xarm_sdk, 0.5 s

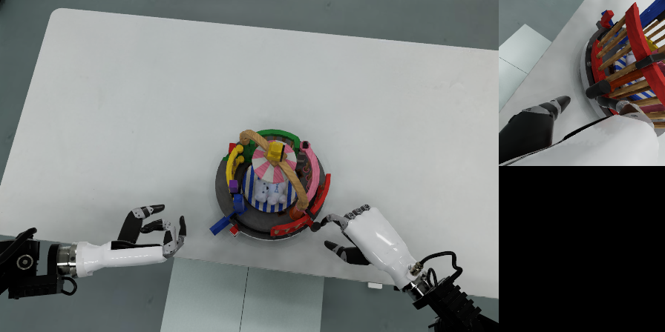R 280 -132 30, 2 78 -63, 84 33 44, 31, tips -25 134 201, -32 181 214, -39 127 163, -60 130 156, -82 134 150. L 286 161 94, 82 -31 -48, -42 -90 -13, 33, tips 28 113 189, 30 182 200, 37 127 148, 58 132 142, 80 136 135. Camera 184 -1 773, 29 4 -96, 9 -100 -1
right.set_servo_cartesian([280.0, -131.5, 30.0, 145.2, -40.1, 135.5])
right.set_gripper_position(286)
right.move_thumb(-25.5, 133.8, 201.3)
right.move_index(-32.1, 181.1, 214.2)
right.move_middle(-39.0, 127.4, 163.2)
right.move_ring(-60.3, 130.3, 156.1)
right.move_little(-81.6, 133.8, 150.4)
left.set_servo_cartesian([285.8, 161.2, 94.1, -165.2, -59.9, -37.8])
left.set_gripper_position(310)
left.move_thumb(28.3, 112.5, 189.3)
left.move_index(29.9, 181.6, 199.9)
left.move_middle(36.9, 127.0, 148.2)
left.move_ring(58.4, 132.0, 141.5)
left.move_little(79.6, 136.0, 134.9)

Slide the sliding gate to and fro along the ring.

right.set_servo_cartesian([270.1, -120.5, 29.7, 142.3, -40.7, 137.9])
right.set_gripper_position(330)
right.move_thumb(-25.4, 134.6, 200.9)
right.move_index(-32.1, 181.0, 214.2)
right.move_middle(-38.9, 127.4, 163.0)
right.move_little(-81.6, 133.8, 150.3)
left.set_servo_cartesian([285.8, 161.5, 93.8, -165.2, -59.9, -37.8])
left.set_gripper_position(351)
left.move_thumb(28.3, 112.6, 189.3)
left.move_index(30.0, 181.2, 199.9)
left.move_middle(36.9, 127.0, 148.1)
